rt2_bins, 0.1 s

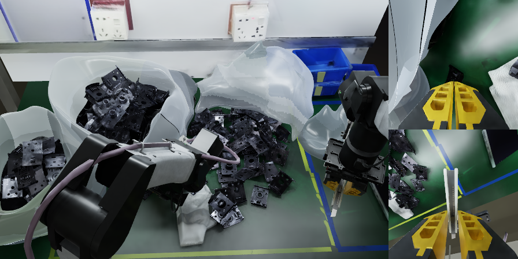R 242 -242 160, 0 -1 -100, -46 -89 1, 15. L 341 130 34, 44 46 -77, -27 -75 -60, 0. Camera -132 55 776, 65 -2 -76, -4 -100 0

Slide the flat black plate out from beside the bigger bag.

0 128 128 128 128 128 128 255 128 128 128 128 128 128 255
